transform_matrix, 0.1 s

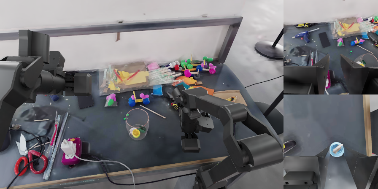R 205 -229 30, -6 -14 -99, -98 21 3, 27. L 294 181 295, 65 -11 -76, -16 -99 1, 22. Camera -132 3 699, 66 -9 -74, -13 -99 0
right matrix: -0.201 -0.978 -0.055 0.205 -0.969 0.207 -0.136 -0.229 0.144 0.026 -0.989 0.030; gripper: 0.027
left matrix: 0.747 -0.156 0.647 0.294 -0.114 -0.988 -0.106 0.181 0.655 0.005 -0.755 0.295; gripper: 0.022

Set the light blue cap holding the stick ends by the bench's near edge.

right matrix: -0.252 -0.966 -0.061 0.192 -0.956 0.258 -0.138 -0.233 0.149 0.024 -0.989 0.024; gripper: 0.020
left matrix: 0.746 -0.156 0.648 0.294 -0.115 -0.988 -0.106 0.181 0.656 0.005 -0.754 0.295
